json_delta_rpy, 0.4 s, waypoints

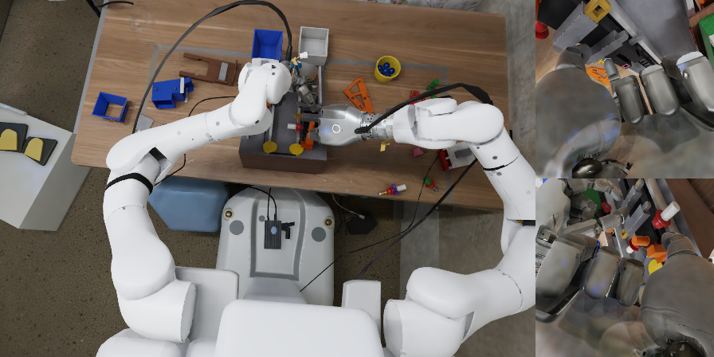R 404 -83 236, 48 2 -88, -15 -98 -10, 26, tips -60 -143 235, -57 -177 236, -29 -143 139, -8 -144 134, 11 -149 126. L 497 -49 189, -36 -21 -91, 93 3 -37, 22, tips -62 151 219, -61 181 220, -33 153 124, -12 156 120, 8 161 112. Camera 107 43 1037, 20 2 -98, 8 -100 0

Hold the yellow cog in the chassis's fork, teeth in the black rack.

{"right": {"position": {"x": 17.8, "y": -49.1, "z": -7.5}, "rotation": {"roll": 7.8, "pitch": 4.0, "yaw": -13.1}, "grip": 0.40, "thumb": {"thumb_x": -2.1, "thumb_y": 3.8, "thumb_z": 1.0}, "index": {"index_x": -2.2, "index_y": -5.9, "index_z": 1.4}}, "left": {"position": {"x": 9.2, "y": 2.0, "z": 10.4}, "rotation": {"roll": -0.3, "pitch": -1.4, "yaw": 0.7}, "grip": 0.25, "thumb": {"thumb_x": 0.1, "thumb_y": 0.3, "thumb_z": -0.1}, "index": {"index_x": 0.0, "index_y": -0.1, "index_z": 0.0}}}
